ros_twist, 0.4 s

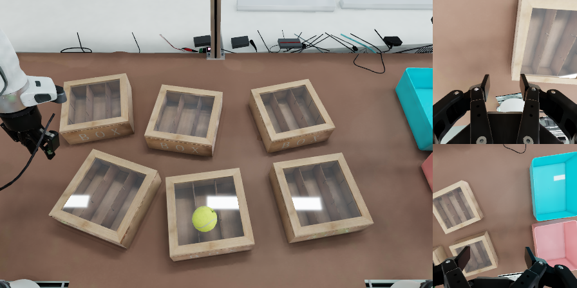R 555 -541 472, -4 1 -100, -19 -98 0, 88. L 358 461 228, -19 10 -98, -29 -96 -4, 49. Camera -4 1 881, 51 0 -86, 0 -100 0

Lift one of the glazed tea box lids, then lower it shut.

right_twist: {linear: {x: 0.000, y: 0.000, z: 0.000}, angular: {x: 0.00, y: 0.00, z: 0.00}}
right_gripper: {position: 0.088}
left_twist: {linear: {x: -0.071, y: -0.005, z: -0.093}, angular: {x: 0.01, y: 0.08, z: -0.04}}
left_gripper: {position: 0.050}
